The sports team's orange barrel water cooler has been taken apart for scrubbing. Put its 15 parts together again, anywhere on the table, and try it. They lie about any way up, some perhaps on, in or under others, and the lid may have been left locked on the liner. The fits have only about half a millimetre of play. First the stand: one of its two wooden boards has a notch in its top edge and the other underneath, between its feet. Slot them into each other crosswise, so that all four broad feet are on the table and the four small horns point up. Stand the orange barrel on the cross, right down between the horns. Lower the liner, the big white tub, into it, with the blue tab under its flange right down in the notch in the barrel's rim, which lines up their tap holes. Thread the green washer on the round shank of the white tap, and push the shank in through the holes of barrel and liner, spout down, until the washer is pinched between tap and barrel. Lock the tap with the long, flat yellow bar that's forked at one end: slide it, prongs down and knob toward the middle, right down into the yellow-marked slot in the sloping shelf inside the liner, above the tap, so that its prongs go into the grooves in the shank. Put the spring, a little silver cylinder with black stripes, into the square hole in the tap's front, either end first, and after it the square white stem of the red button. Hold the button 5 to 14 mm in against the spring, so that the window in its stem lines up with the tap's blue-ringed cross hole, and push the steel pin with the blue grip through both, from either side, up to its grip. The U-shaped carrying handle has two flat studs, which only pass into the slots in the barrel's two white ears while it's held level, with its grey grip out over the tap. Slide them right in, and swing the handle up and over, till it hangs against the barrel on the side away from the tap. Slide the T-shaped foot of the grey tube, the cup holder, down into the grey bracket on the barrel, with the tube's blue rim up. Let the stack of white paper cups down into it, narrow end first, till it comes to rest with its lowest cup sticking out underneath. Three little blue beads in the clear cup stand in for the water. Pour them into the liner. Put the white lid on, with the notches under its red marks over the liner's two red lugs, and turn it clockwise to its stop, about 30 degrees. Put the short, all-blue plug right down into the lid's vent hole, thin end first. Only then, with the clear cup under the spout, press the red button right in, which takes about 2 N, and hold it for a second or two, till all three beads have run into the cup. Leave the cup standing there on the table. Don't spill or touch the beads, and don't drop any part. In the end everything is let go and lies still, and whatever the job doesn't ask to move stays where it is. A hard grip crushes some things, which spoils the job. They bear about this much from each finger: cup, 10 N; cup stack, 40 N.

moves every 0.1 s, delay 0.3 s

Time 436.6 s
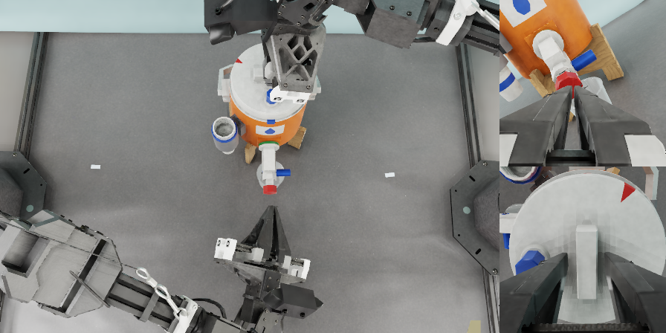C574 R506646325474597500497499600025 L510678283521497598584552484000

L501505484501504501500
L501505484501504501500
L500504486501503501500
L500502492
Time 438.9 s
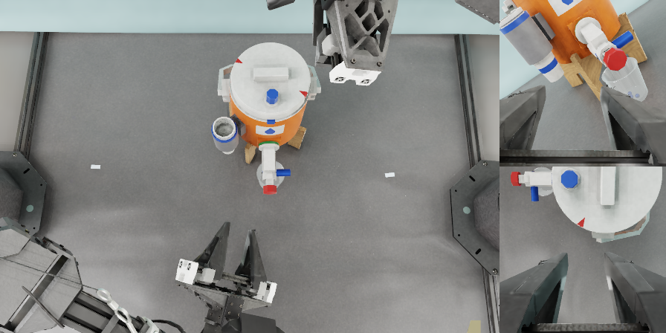C574 R520624320473596500496498600025 L497673275524496597582554482040

R504501501
R502500501
hold
hold
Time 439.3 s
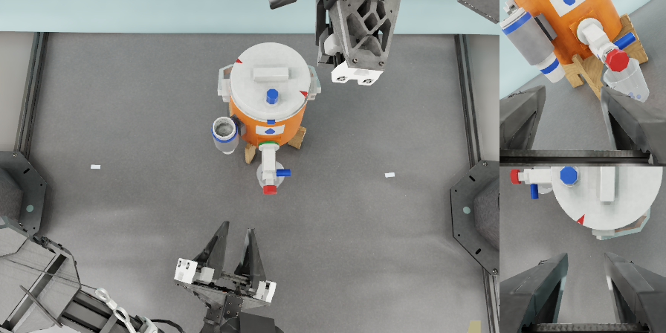C574 R521624321474597500497499600025 L496672275524496597582554482040

hold
hold
hold
hold
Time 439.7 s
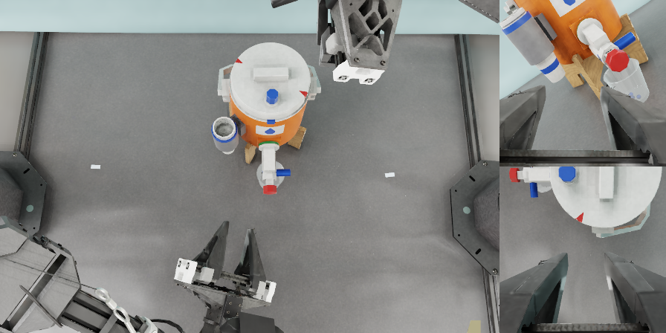C574 R521624321474597500497499600025 L496672275524496597582554482040

hold
hold
hold
hold
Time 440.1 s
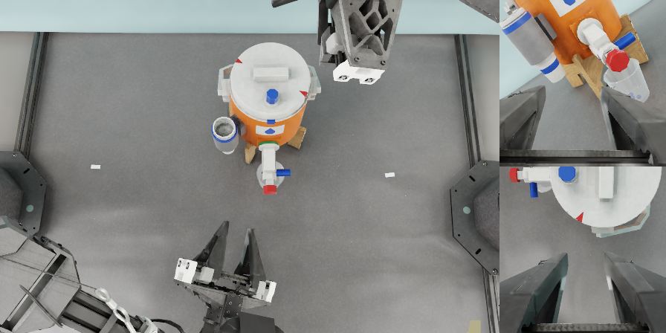C574 R522624321474597500497499600025 L496672275524496597582554482040

hold
hold
hold
hold
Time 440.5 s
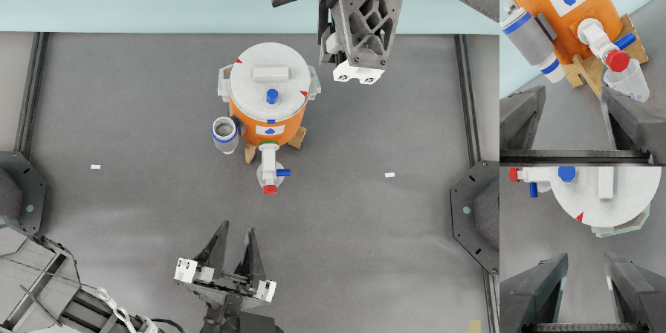C574 R522624321474597500497499600025 L496672275524496597582554482040

done
